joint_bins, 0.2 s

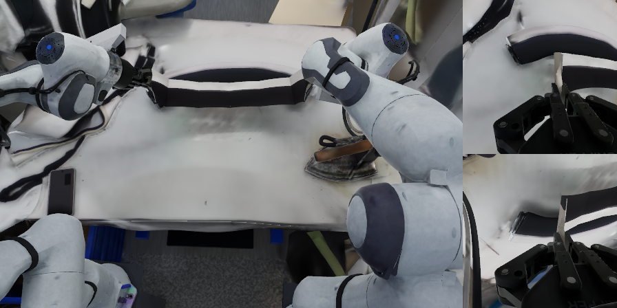R joints -7 4 12 -125 29 146 -21, 617 -220 253, 31 30 -90, -9 96 28, 9. L joints -76 -34 77 -143 31 157 143, 550 251 250, 41 -31 -86, 18 -89 41, 9. Camera -36 -42 1112, 41 3 -91, 11 -99 2

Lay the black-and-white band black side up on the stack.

135 139 127 136 85 144 166 1 103 152 147 141 127 132 120 0
